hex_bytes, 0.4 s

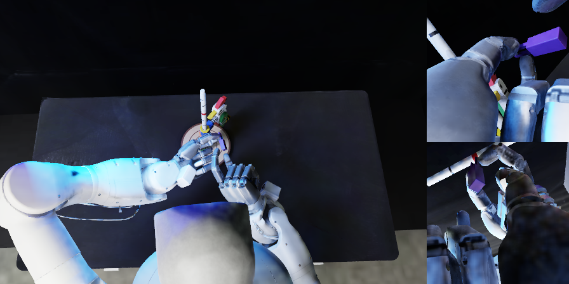R 23 971 340, -22 -2 98, 35 93 10, 54, tips -53 -63 203, -51 -128 203, -26 -75 100, -5 -78 94, 13 -85 83. L 8 975 396, 81 -34 48, 36 93 7, 10, tips -39 86 192, -40 104 193, -25 76 99, -4 79 94, 15 84 84. Camera 1231, -1 93 36, 100 1 0

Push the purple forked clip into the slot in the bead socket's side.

7F880C8187FB7E17CAB2482A7A77F38298687F48008008008008008008008008007FD8017FC800800800FFF800800800800800800800800800800800800800800800
